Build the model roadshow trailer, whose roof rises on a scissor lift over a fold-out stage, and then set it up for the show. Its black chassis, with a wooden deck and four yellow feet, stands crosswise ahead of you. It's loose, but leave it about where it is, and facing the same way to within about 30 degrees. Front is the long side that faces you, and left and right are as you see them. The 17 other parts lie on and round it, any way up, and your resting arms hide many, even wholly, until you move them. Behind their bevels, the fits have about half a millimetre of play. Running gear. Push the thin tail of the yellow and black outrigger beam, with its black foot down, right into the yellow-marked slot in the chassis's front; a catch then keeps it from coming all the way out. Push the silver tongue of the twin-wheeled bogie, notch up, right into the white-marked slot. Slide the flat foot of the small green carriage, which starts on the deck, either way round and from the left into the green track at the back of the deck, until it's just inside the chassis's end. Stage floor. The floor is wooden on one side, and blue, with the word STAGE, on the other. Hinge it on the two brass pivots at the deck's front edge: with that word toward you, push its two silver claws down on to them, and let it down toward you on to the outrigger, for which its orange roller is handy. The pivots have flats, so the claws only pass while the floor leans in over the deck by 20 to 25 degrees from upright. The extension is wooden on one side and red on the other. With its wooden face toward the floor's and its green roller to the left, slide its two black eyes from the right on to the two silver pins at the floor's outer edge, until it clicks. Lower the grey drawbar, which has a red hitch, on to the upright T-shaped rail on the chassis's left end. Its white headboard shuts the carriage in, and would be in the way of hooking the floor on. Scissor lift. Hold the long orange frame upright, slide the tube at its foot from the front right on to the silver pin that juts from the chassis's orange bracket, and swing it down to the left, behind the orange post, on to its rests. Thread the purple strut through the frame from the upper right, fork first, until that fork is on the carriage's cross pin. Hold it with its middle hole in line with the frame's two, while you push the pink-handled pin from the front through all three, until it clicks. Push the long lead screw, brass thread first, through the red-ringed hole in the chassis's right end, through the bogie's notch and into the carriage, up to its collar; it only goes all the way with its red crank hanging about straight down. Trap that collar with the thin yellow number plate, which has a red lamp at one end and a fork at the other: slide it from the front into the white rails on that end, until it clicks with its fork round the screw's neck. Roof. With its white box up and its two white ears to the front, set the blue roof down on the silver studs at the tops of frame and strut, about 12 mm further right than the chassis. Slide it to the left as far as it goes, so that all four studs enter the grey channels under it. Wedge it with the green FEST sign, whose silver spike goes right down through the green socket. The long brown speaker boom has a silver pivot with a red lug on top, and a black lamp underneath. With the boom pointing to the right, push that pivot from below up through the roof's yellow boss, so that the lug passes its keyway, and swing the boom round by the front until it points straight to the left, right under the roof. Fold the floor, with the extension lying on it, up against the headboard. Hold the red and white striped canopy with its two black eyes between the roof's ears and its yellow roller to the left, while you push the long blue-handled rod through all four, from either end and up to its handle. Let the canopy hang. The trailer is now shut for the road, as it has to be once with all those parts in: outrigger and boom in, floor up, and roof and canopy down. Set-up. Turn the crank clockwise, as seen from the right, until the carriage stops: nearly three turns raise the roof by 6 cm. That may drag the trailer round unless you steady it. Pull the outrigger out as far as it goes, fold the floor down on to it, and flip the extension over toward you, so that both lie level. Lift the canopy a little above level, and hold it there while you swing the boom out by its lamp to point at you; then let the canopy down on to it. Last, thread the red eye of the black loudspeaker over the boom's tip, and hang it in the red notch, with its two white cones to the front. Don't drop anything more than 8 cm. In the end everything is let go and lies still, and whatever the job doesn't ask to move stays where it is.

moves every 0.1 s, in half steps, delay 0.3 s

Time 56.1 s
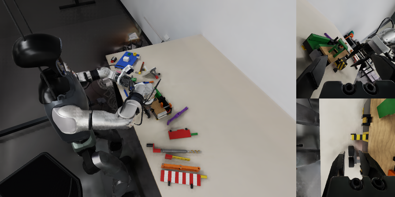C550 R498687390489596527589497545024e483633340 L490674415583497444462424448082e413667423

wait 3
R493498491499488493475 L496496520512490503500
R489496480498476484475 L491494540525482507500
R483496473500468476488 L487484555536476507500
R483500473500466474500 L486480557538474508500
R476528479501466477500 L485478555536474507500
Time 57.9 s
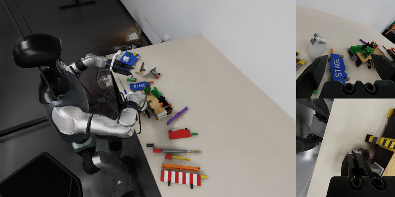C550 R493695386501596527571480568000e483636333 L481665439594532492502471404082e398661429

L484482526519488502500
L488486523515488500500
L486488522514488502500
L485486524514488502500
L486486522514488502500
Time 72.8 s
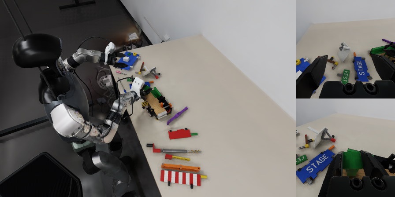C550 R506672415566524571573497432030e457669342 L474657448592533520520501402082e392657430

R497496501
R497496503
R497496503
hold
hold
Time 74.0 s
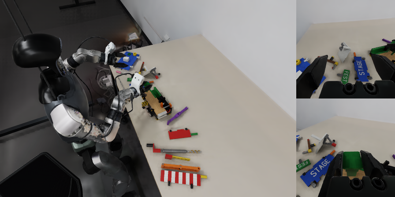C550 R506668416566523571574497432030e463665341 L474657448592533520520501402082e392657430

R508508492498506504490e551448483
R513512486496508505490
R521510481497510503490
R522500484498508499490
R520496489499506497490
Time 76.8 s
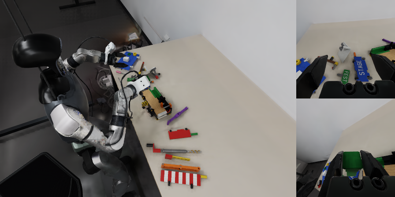C550 R505649405566514574548568445030e468662329 L474657448592533520520501402082e392657430

R501486483514502508490
R500502496
R498506499
R498506499
R498508499
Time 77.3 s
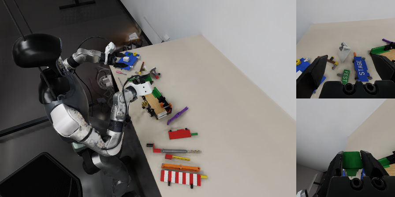C550 R507642399567508573538582457030e466664326 L474657448592533520520501402082e392657430

R498506499
hold
hold
hold
L505510519511490500460
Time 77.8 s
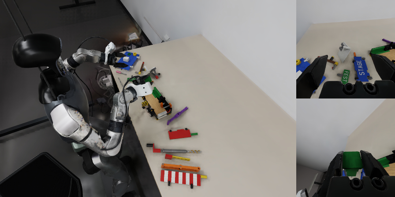C550 R507642398567508574537582457030e466664326 L474657448592533520520501402082e392657430

L509520541524480500460
L513524549535476500468
L513522545539476500487
L515514531542480499500
L515512520543484497500
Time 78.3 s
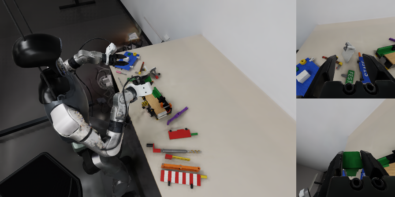C550 R507642398567508574537582457030e466664326 L475660453590530531529511405041e393659429

L520504504545490496500
L522498494546494494500
L525492478546498494500
L527488468547502492500
L529484454545506491500
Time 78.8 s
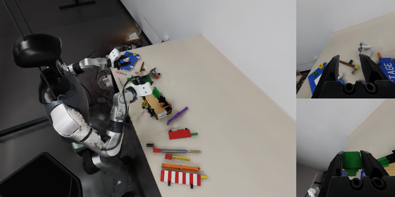C550 R507643398567508574537582457030e466664326 L478663457586516548539539417037e395661428

L528482445546508489500
L528482431544514489500
L529480423542516488500
L527480413539520486500
L524480410537520485500
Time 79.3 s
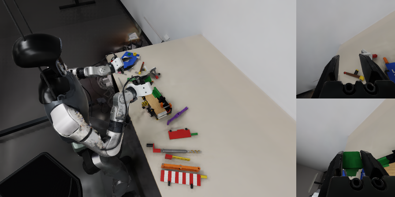C550 R507643398567508574538582457030e466664326 L484661449588495547540562432037e398663427

L516488433526516490500
L512486431524516489500
L511486424525518487500
L511486429523516488500
L508488425523518488500
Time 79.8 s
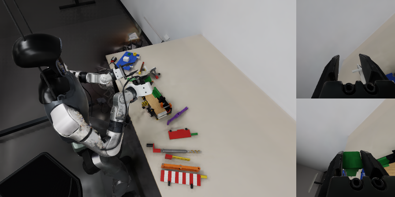C550 R507643398567508574538582457030e466664326 L488658434592478533538574444037e400665426

L505488417523520488500
L504488421520520489500
L501488422518520488500
L497488427516520487500
L495490430516518487500
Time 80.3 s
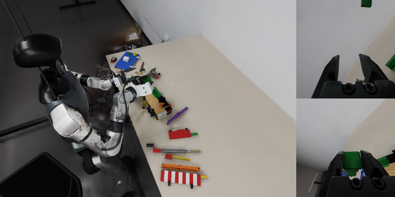C550 R507643398567508574538582457030e466664326 L490656418593466515537580453037e403666425

L495492441513516490500
L498494460507510494500
L505490469504508495500
L510488472504508495500
L512488472504508495500
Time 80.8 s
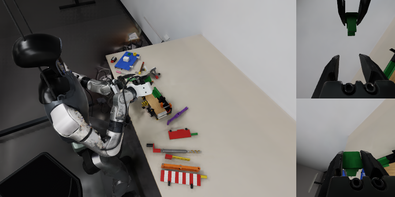C550 R507643398567508574538582457030e466664326 L489655408592460503537582457037e405667424

L510492476503506497500
L510490476503506497500
L510490478503506497500
L510490478503504497500
L508492482
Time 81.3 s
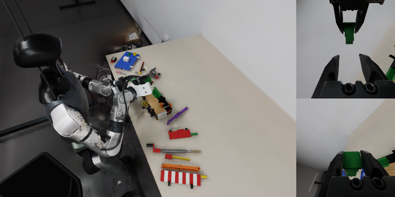C550 R507643398567508574538582457030e466664326 L491653405591458498538582457037e407667424

L505494485
L502496490
L500496489
L500496491
L500494491
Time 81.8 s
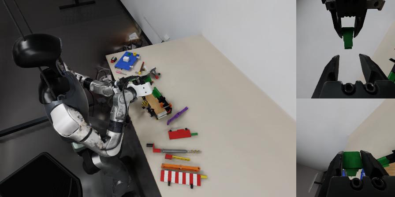C550 R507643398567508574538582457030e466664326 L493652403590457497538583458037e409667423

L501496494
L501496494
L500496496
hold
hold
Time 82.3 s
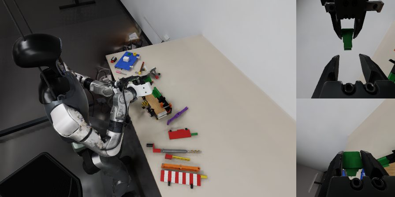C550 R507643398567508574538582457030e466664326 L493652402590457496538583458037e409668423

hold
hold
L517490501499502497500
L534480502
L535484504
L525494507
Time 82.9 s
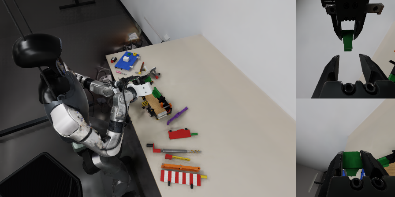C550 R507643398567508574538582457030e466664326 L494650401589455495539582458037e411667423

L517498505
L517496505
L514498508
L509500508
L506502507
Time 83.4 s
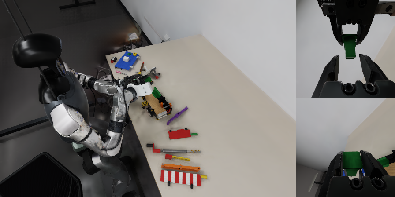C550 R506643398567508574538582457030e466664326 L499647400589455494539582458037e416667423

L504502506
L502500505
L502500505
hold
hold
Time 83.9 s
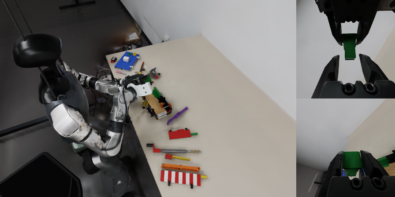C550 R506643398567508574538582457030e466664326 L500647401589456495538582458037e417667423

L500500500500500500464
L500500500501500498464
L500500500501500498478
L500500500500500500484
L500500500500500500484
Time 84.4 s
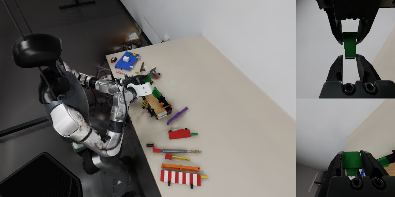C550 R507643398567508574537582457030e466664326 L500647402589455495539582458018e417667423

L500500500500500500484
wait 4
R499498502500500500518
R499498502500500500518
R500500500500500500516
hold
hold
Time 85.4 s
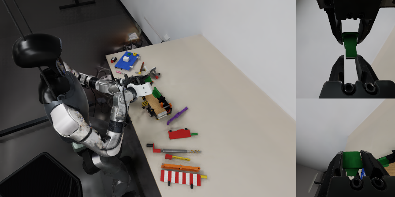C550 R506643398567508574537582457044e466664326 L500647402589455495539582458018e417667423

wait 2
R487498486
R477496473
R472496468
R483496479
R486498483
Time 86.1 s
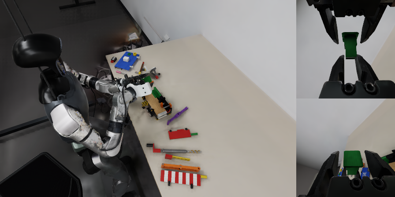C550 R505642397567508574538582457047e465664324 L500647402589455495539582458018e417667423

R488500482
R486500481
R487500484
R489500484
R492502483
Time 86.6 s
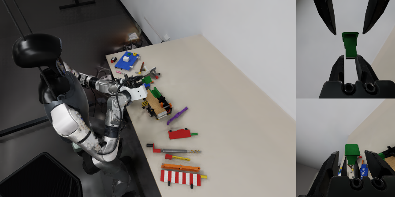C550 R500641392567507574538582457047e462665320 L500647402589455495539582458018e417667423

R492502483
R494502489
R497502492
R502504496
R502506496
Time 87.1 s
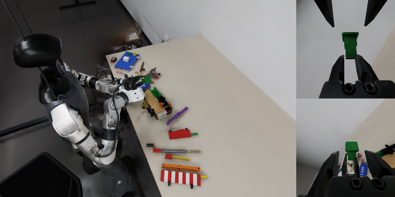C550 R498641390567507574539582457047e461665318 L500647402589455495539582458018e417667423

R503506497
R503506497
R503504499
R503504499
R503502499
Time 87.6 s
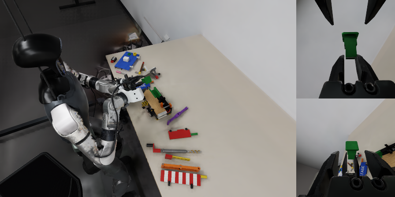C550 R498641389567508574538582457047e461665318 L500647402589455495539582458018e417666423

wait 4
R500500500500500500535 L504498502513500510490
R498500499500500500535 L507496503526502520490
R500500500500500500522 L509492504534502528490
R500500500500500500504 L509490504536502528490
L507488503536502527490
L505488504537502525490
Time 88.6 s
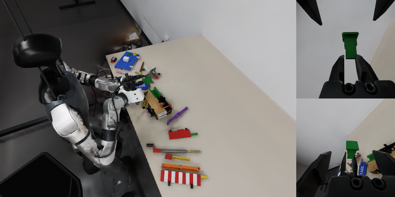C550 R498641389567508574537582457080e461665318 L501647402594468488527592470018e417663427

L503490503537502525490
L501490503538504523490
L497494501538504523490
L496498500538506523490
L495500502541506522490
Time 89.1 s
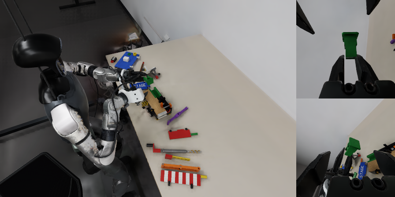C550 R498641389567508574537582457081e461665318 L502645402597490479509599495018e418655434

L496502505541504522490
R525494513495502487500 L498506510539502521490
R552490525490502474500 L498508514538502519490
R553492523490504474500 L498506514528500512490
R552498525487502470500 L500508524529498513490
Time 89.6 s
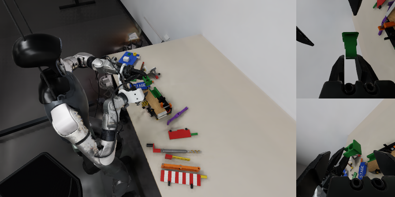C550 R499641390567508574538582457081e462665318 L501645402595514474492597525018e419645438

R550494530485500465500 L501508529535496515490
R551494537479496458500 L503512538542496518490
R547500538476494459500 L504518541541496520490
R541506537475492461500 L507522549543494521490
R534510537473490462500 L507524553544492519490
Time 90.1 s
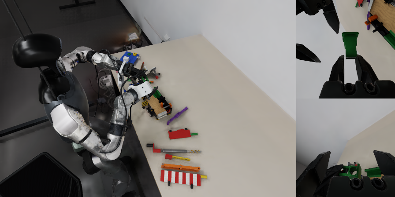C550 R511639397567498574556566450081e468661322 L500647404592532477482586549018e421638440

R531516535472488464500 L509530559544490519490
R527520533469486465500 L512534564541490520490
R524524530468484469500 L514538567541488520490
R523530527467484470500 L515544565541490522490
R523534523466484472500 L513550565541490522490
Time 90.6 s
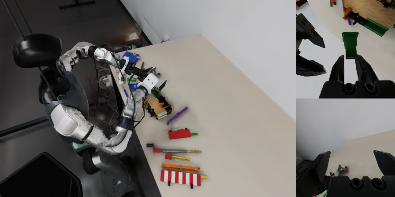C550 R518642406558497581577535447081e474654326 L501653414585553494469559574018e424633440

R522536520465484474500 L513552566541488522490
R521540516463484475500 L512558562543490521490
R521542511462484477500 L513560560543490521490
R524546506460484481500 L512564558543492521490
R523544501461484483500 L510564557543492521490
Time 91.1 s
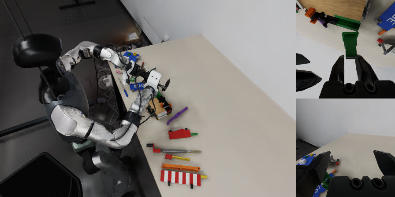C550 R520650411547507588587510452081e478649329 L503665423575565512459531586018e429632438

R525548493461484485500 L516554533535492515490
R524548489460484487500 L522544510525494508490
R527544483459484489500 L519518506513494501490
R527546477458486491500 L512502512506494496490
R528540471459488493500 L507492509502496496490
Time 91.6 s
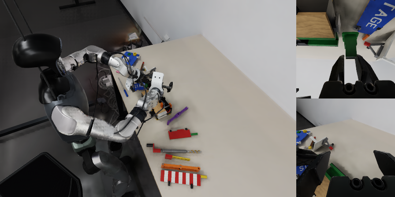C550 R524662411536529589593488465081e481644333 L505679428565570531456501590018e436635434

R524532469463492495500 L507490509502496496490
R523520471471494496500 L506492511
R517508481482496497500 L507492509
R515502485486498496500 L506490507
R514496487489498495500 L505492504
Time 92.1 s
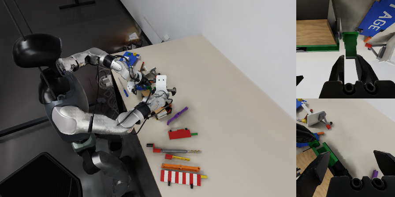C550 R527672406529552581596478480081e482639337 L506681428564569533455499589018e438637432

R514496487488498497500 L504494502
R515498485488498497500 L502496501
R514496487486498496500
R515496485487498494500
R514494488489498495500
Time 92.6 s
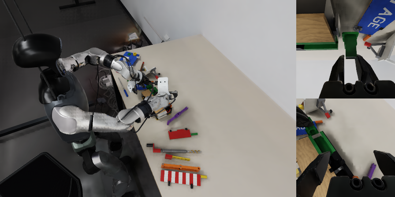C550 R528675403526560576596477485081e482637339 L506680429564568534454499589018e438637432

R512492492494500498500
R512488498
R512484498
R511484500
R511482500501500494500
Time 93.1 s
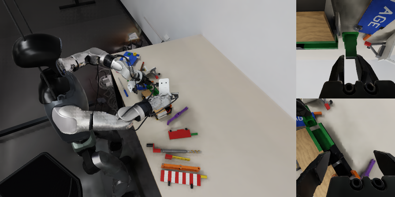C550 R529677401524565572597477488081e482636341 L506680429565568534454499589018e438637432

R511482500501500494500
R508488501
R505494498
R503496499
hold
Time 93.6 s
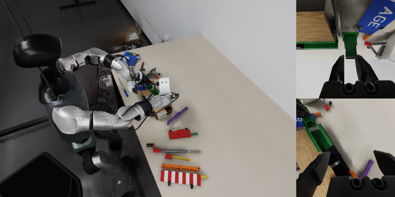C550 R530675401525564572596475489081e482636341 L506680429565568534454499589018e438637432

hold
hold
L503502499499500502490
L505502498498500504490
L505502498
